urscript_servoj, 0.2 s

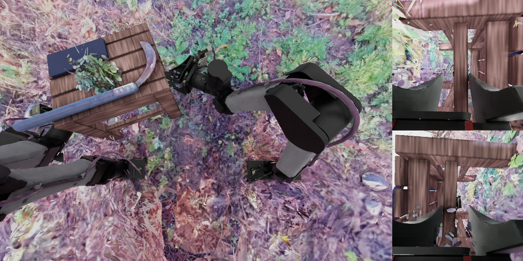R joints 41 121 55 62 -24 86, 331 112 115, 43 90 -5, 1 -6 -100, 51. L joints 67 83 16 14 86 -37, 219 386 112, 93 -36 -6, 5 -2 100, 51. Camera 58 0 547, 18 1 -98, 1 -100 -1
servoj([0.7174, 2.1084, 0.9680, 1.0826, -0.4113, 1.5091]) # right
rq_move(105) # right
servoj([1.1615, 1.4447, 0.2825, 0.2425, 1.5000, -0.6476]) # left
rq_move(106) # left

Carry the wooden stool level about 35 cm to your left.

servoj([0.7329, 2.1184, 0.9936, 1.0735, -0.4087, 1.5218]) # right
rq_move(107) # right
servoj([1.1774, 1.4462, 0.3041, 0.1546, 1.4942, -0.6613]) # left
